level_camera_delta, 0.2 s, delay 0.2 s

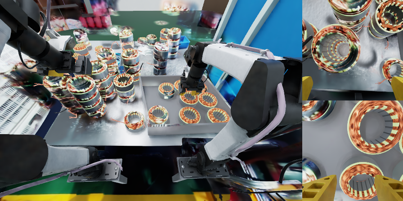R 195 416 395, 4 99 11, 100 -3 -3, 46. L -284 247 336, -1 89 47, 100 -1 4, 94. Camera 567, 1 77 64, 100 -1 0

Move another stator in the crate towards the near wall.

R479544427485503504505 L500500500500500500500
